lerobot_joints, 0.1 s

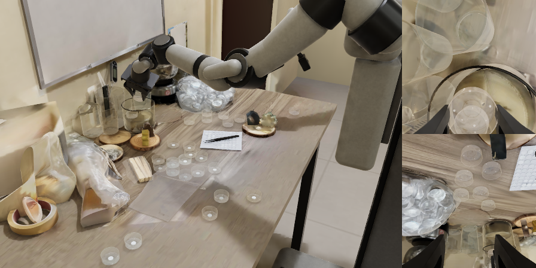R joints -99 75 -114 -129 -80 -20 -24, 312 -171 184, 48 15 -86, -30 96 0, 38. L joints -37 -3 -18 -62 -50 26 -65, 661 25 104, 35 -30 -89, -93 -20 -30, 35. Camera -43 956 611, 40 -77 -49, -89 -46 0
{"right_j1.pos": -98.8, "right_j2.pos": 74.7, "right_j3.pos": -114.1, "right_j4.pos": -128.6, "right_j5.pos": -79.6, "right_j6.pos": -19.5, "right_j7.pos": -24.1, "right_grip.pos": 42, "left_j1.pos": -36.5, "left_j2.pos": -3.4, "left_j3.pos": -18.2, "left_j4.pos": -61.7, "left_j5.pos": -49.6, "left_j6.pos": 25.8, "left_j7.pos": -64.8, "left_grip.pos": 39}

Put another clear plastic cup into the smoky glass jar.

{"right_j1.pos": -98.8, "right_j2.pos": 74.7, "right_j3.pos": -114.1, "right_j4.pos": -128.6, "right_j5.pos": -79.6, "right_j6.pos": -19.5, "right_j7.pos": -24.1, "right_grip.pos": 44, "left_j1.pos": -35.2, "left_j2.pos": -6.2, "left_j3.pos": -16.2, "left_j4.pos": -60.0, "left_j5.pos": -49.8, "left_j6.pos": 28.8, "left_j7.pos": -61.4, "left_grip.pos": 32}
